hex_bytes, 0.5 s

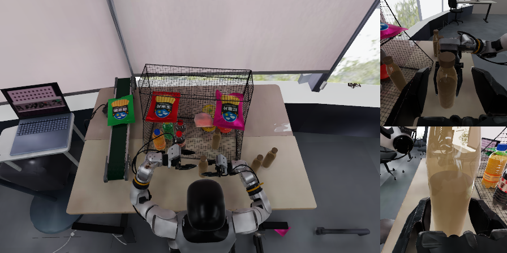R 48 983 416, -98 20 1, 2 4 100, 43. L 5 869 411, 98 18 10, 11 -1 -99, 53. Camera 1129, -1 83 55, 100 1 0

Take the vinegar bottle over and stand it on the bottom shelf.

7FC7F98007F0805801FFF7FE8058028008008005E3
